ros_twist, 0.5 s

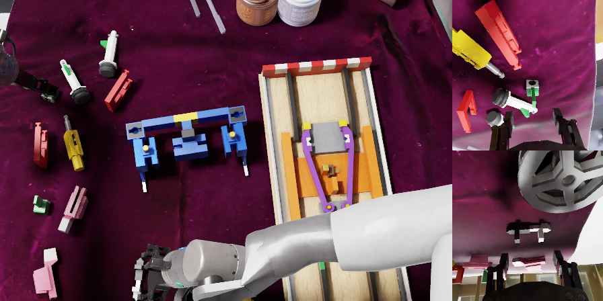R 236 157 71, 0 49 -87, -100 0 0, 62. L 573 395 89, 25 -8 -97, 26 97 -1, 57. Camera 126 13 1113, 32 2 -95, 6 -100 0

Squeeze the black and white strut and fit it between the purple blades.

right_twist: {linear: {x: 0.000, y: 0.000, z: 0.000}, angular: {x: 0.00, y: 0.00, z: 0.00}}
right_gripper: {position: 0.064}
left_twist: {linear: {x: -0.001, y: 0.001, z: 0.001}, angular: {x: 0.00, y: 0.00, z: -0.01}}
left_gripper: {position: 0.058}
